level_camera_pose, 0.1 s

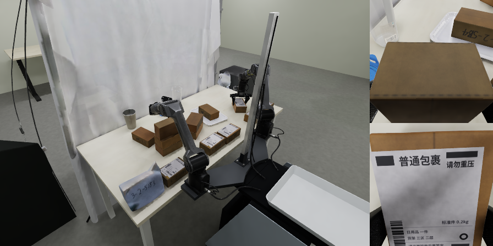R 433 770 1411, -1 100 0, 100 1 -1, 86. L -77 701 1178, 47 49 74, 84 1 -54, 98. Camera 815, 0 56 83, 100 0 0
R608692603499600500600501499086 L481675545547549574584501446098

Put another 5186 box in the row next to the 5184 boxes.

R608694603499600500600501498069 L480676543546550574584501446099
